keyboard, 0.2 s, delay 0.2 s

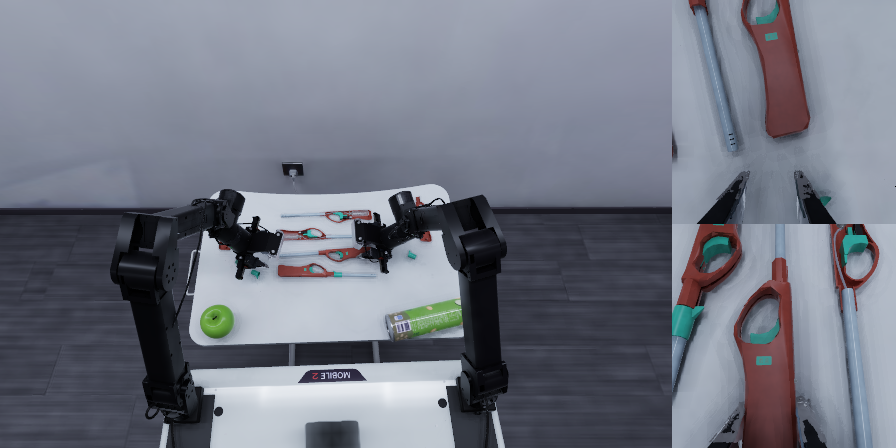R 58 983 474, -71 70 -4, -6 -1 100, 30. L -192 952 438, 45 89 -6, -18 2 -98, 26. Camera 996, -1 87 50, 100 1 0

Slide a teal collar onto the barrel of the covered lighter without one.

R> x14 L> a8 s2 i1 e2 j2
